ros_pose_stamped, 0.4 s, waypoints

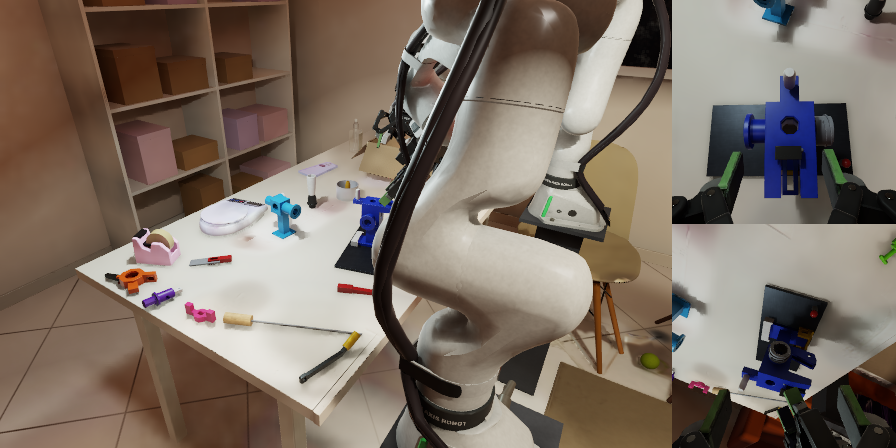R 414 -142 232, 2 43 -90, -87 -44 -23, 86. L 356 6 165, 57 16 -80, 26 -97 -1, 66. Camera -104 936 642, 49 -73 -48, -83 -55 -1
right_pose: {position: {x: 0.4140, y: -0.1416, z: 0.2324}, orientation: {x: -0.842, y: 0.492, z: 0.101, w: 0.199}}
right_gripper: {position: 0.0856}
left_pose: {position: {x: 0.3561, y: 0.0057, z: 0.1653}, orientation: {x: -0.942, y: -0.122, z: -0.310, w: 0.044}}
left_gripper: {position: 0.0658}

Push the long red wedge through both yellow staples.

right_pose: {position: {x: 0.4140, y: -0.1416, z: 0.2323}, orientation: {x: -0.842, y: 0.491, z: 0.101, w: 0.198}}
left_pose: {position: {x: 0.3584, y: 0.0048, z: 0.1667}, orientation: {x: -0.942, y: -0.119, z: -0.310, w: 0.042}}
left_gripper: {position: 0.0661}
